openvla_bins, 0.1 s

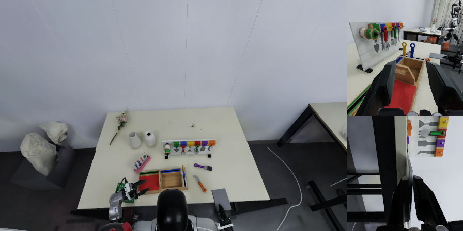R 282 552 929, -22 -73 65, -3 -66 -75, 4. L -153 391 859, 90 -37 23, 43 66 -61, 41. Camera 1076, -3 -65 -76

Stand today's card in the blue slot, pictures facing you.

125 120 124 126 120 130 0 128 128 128 128 128 128 132
